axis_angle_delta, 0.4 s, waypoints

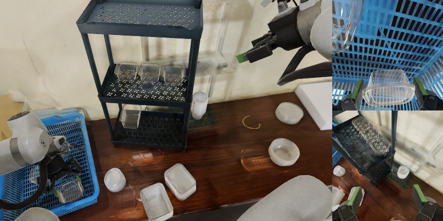R 407 -333 522, 53 47 -70, 65 -76 -1, 90. L 305 300 45, -34 -19 -92, 45 -89 1, 87. Camera -117 -2 925, 64 -12 -76, -18 -98 0

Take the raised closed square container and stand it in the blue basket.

right position: 1.3 -1.5 -0.1; rotation: -0.32 -0.11 0.94 1.8; gripper: 9.1
left position: -0.1 0.3 -0.1; rotation: 0.93 0.24 -0.26 1.1; gripper: 7.5
